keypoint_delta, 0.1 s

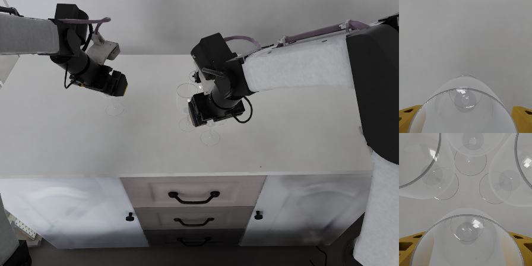R 33 505 471, -16 88 45, 94 -1 35, 57. L -242 506 570, 17 88 44, 94 0 -35, 73. Camera 602, 1 78 63, 100 -1 0

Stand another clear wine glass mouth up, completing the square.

R496497513502498504492499500 L500499501503500501494500502
